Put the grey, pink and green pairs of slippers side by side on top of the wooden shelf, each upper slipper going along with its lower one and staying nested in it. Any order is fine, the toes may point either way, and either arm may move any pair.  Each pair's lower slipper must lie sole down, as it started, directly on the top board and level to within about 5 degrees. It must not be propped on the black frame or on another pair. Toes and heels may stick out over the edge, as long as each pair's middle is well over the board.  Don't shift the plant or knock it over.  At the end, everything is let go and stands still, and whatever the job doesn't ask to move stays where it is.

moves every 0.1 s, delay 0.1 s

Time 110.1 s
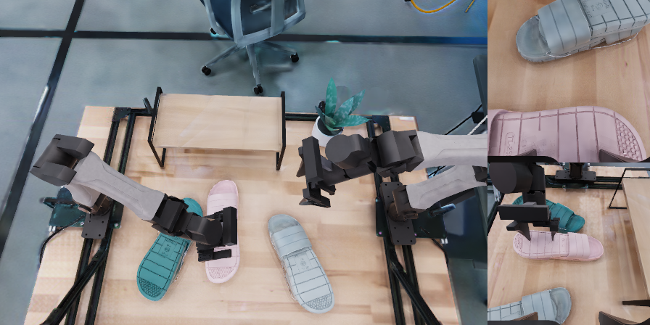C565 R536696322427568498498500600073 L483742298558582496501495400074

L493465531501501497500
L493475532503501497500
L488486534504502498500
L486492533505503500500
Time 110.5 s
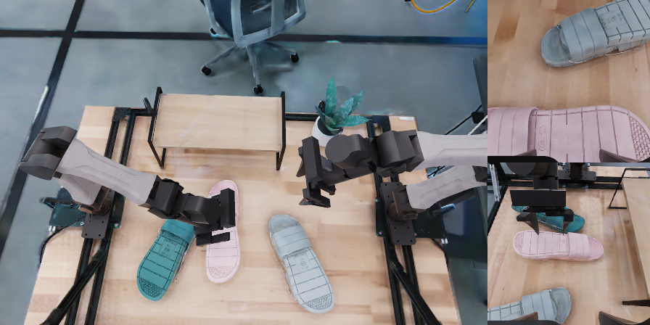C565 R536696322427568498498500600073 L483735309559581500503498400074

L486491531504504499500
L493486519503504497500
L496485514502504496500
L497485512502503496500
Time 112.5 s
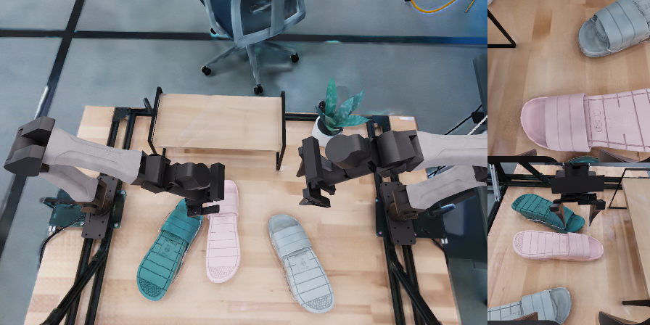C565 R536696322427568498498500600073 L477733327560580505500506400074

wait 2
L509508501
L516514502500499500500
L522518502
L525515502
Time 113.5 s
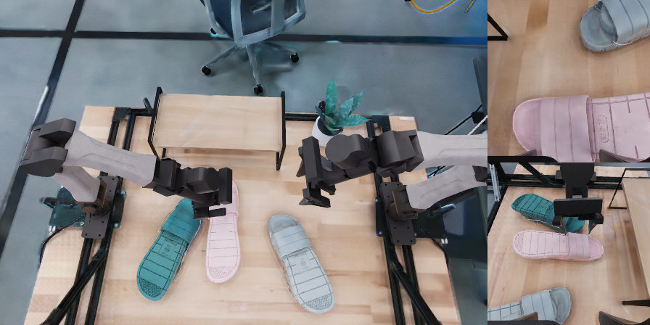C565 R536696322427568498498500600073 L480741328557582505500505400074

L516504502500499495500
L513506502500499497500
L511508502
L509509503
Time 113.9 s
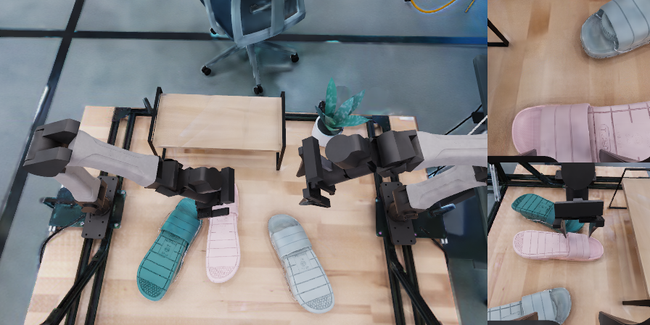C565 R536696322427568498498500600073 L482742328558581505501505400074

L508507502
L506505501
L505504501
L505504501
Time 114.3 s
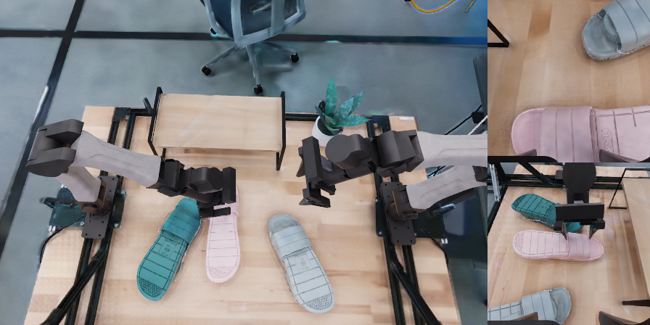C565 R536696322427568498498500600073 L483743328559581505501505400074

L504505501
L504505501
L503504500
L502502500
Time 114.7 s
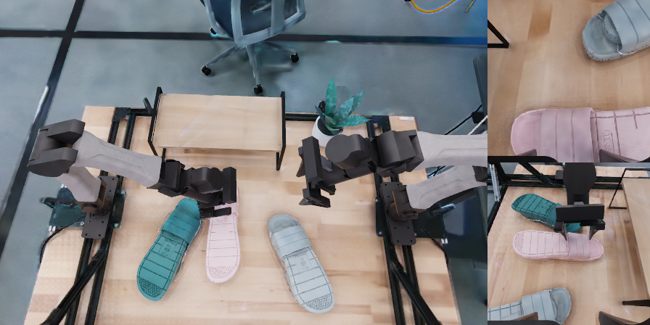C565 R536696322427568498498500600073 L484743329559580505501505400074

L502500500
hold
hold
hold
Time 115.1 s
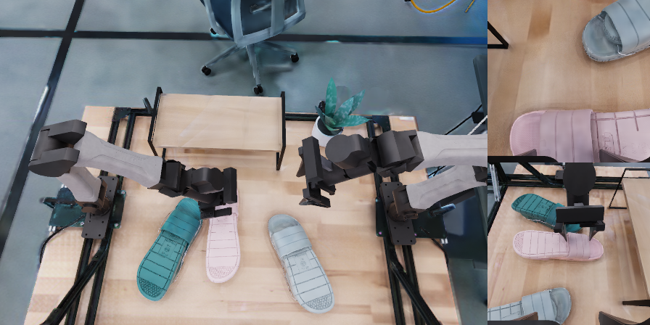C565 R536696322427568498498500600073 L485744329560580505501505400074

L500500503
L500500506
L500500508
L500501509
L500502506495502499500
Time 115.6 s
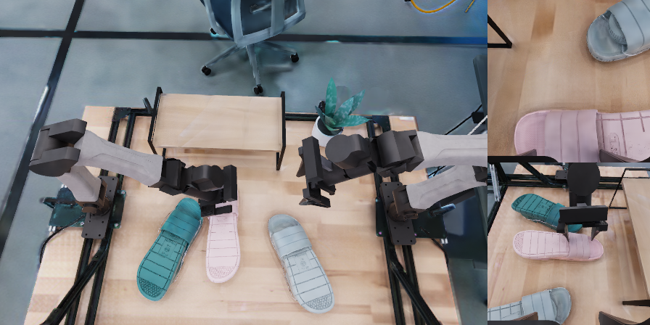C565 R536696322427568498498500600073 L485744331560580505502505400074

L500504505490502499500
L500506504485501499500
L499508502482501500500
L499509498480501500500
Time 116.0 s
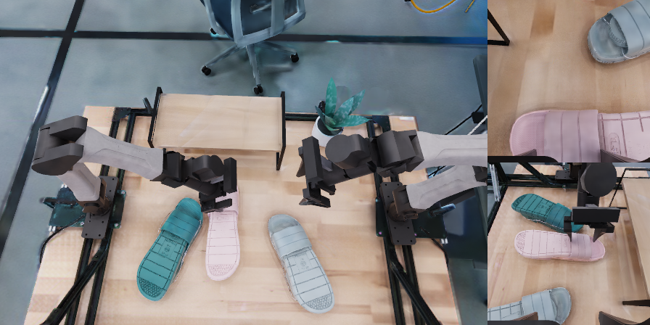C565 R536696322427568498498500600073 L485745333561579494502492400074

L499509495479501500500
L499506495485501500471
L498503495492501500471
L498502497497500501481
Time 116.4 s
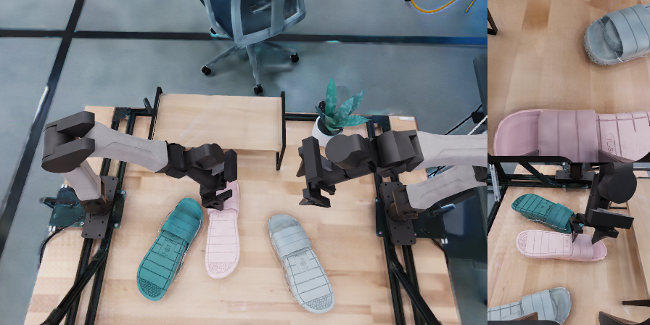C565 R536696322427568498498500600073 L485747333561577482501476403065

L498502497498500501482
L498501497498500501483
L498501497498500501483
L498495495
L499489492
L499475490
L498462489
L499463490
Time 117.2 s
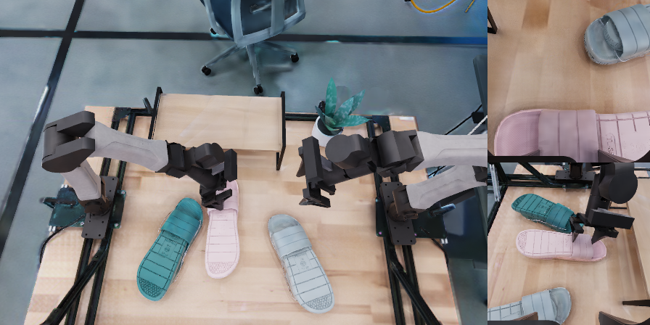C565 R536696322427568498498500600073 L484746332558579481502475403063

L503467493
L507473498500499496490
L508478499500499495490
L510477499500499494490
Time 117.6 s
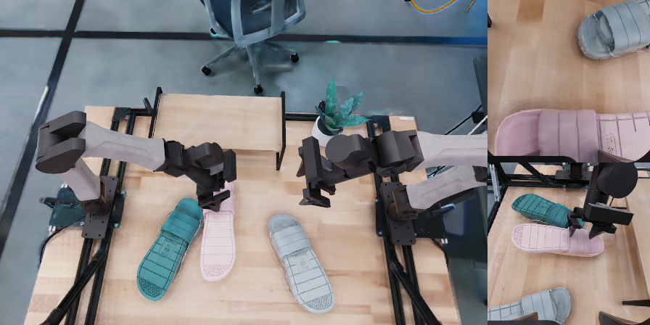C565 R536696322427568498498500600073 L482744330555581480502474403063

L512476500501499493490
L512478500501499494490
L510483500501499495490
L505493500
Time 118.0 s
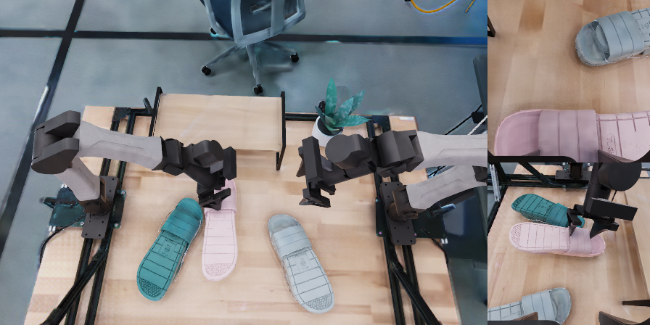C565 R536696322427568498498500600073 L485738330560578481502474403063

hold
L498504500
L498504500
L498504499
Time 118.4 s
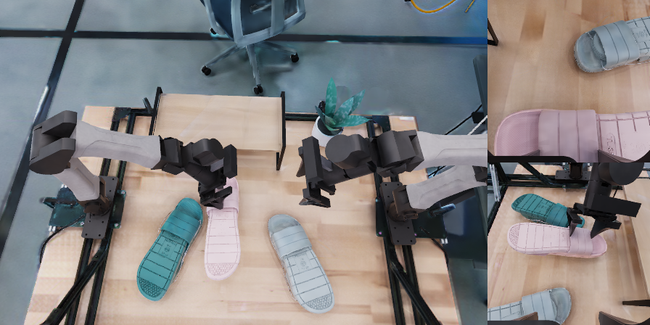C565 R536696322427568498498500600073 L485737330561577481502475403063

L498504499
L498504499
L498503500
L498503500
L498503500
L498503500
L498503500
L498503500
L499502500
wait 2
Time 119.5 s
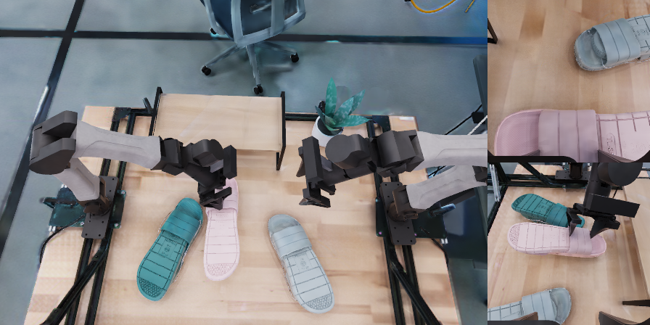C565 R536696322427568498498500600073 L485737330560578481502475403063

hold
L499492500
L499482500
L497464502500501500490
L499444504
L501424509502502495490
L499415513502502494490
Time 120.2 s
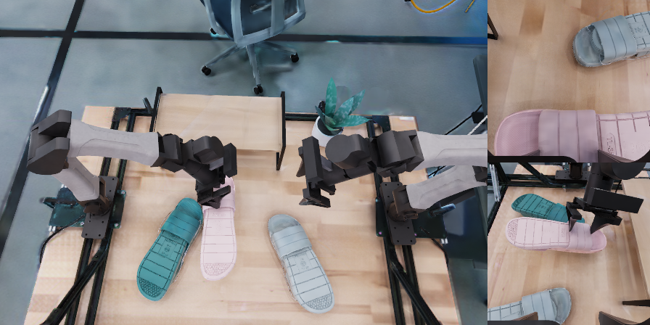C565 R536696322427568498498500600073 L483731330557580481503475403063

L493419522502502496490
L487428527501503499490
L484442537501504502490
L483452544501505503490
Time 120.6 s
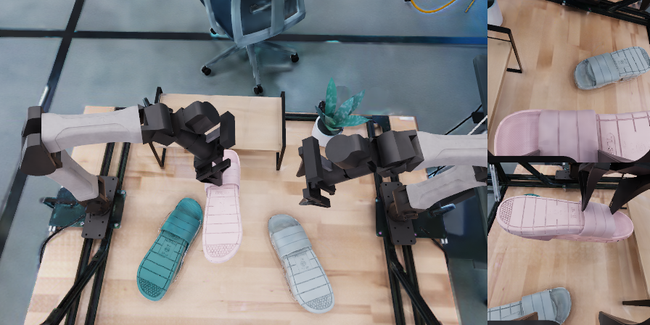C565 R536696322427568498498500600073 L485702341565575485503478402063

L486470543500506504490
L487485539499507505490
L488492533498507505490
L490494518498507503490
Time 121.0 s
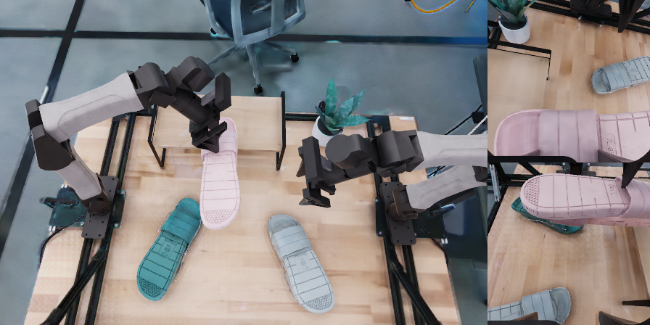C565 R536696322427568498498500600073 L483694358563577487504480402063

L494493520499507501490
L495493525499507500490
L498493534499506499490
L498496528499505499490
